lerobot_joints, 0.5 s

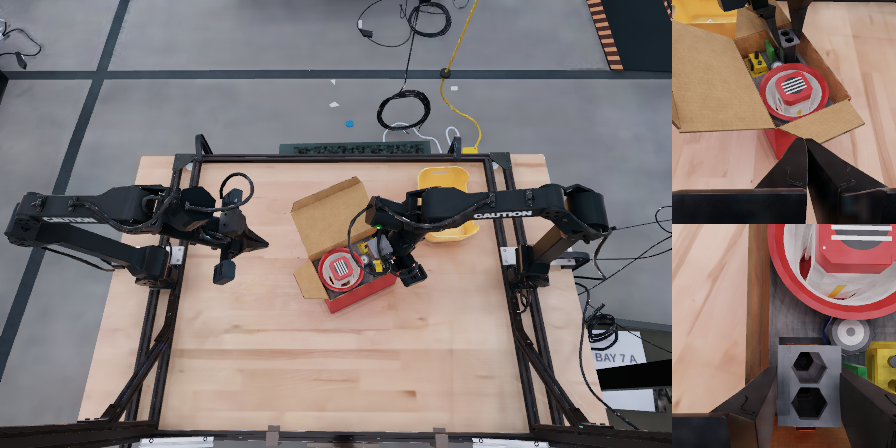R joints -6 94 73 -50 -12 -30, 4 -94 141, -16 35 -92, 90 43 1, 31. L joints -3 58 62 -45 -3 -3, -7 159 279, 1 -76 -65, -100 -2 0, 0. Camera -299 -2 1032, 41 2 -91, 0 -100 -2
{"right_j1.pos": -6.2, "right_j2.pos": 93.6, "right_j3.pos": 73.2, "right_j4.pos": -50.3, "right_j5.pos": -11.5, "right_j6.pos": -29.7, "right_grip.pos": 39, "left_j1.pos": -2.8, "left_j2.pos": 57.8, "left_j3.pos": 62.5, "left_j4.pos": -45.1, "left_j5.pos": -2.8, "left_j6.pos": -2.6, "left_grip.pos": 0}

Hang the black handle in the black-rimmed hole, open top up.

{"right_j1.pos": -6.2, "right_j2.pos": 93.9, "right_j3.pos": 70.9, "right_j4.pos": -47.7, "right_j5.pos": -11.4, "right_j6.pos": -29.7, "right_grip.pos": 0, "left_j1.pos": -2.8, "left_j2.pos": 57.8, "left_j3.pos": 62.5, "left_j4.pos": -45.1, "left_j5.pos": -2.8, "left_j6.pos": -2.6, "left_grip.pos": 0}
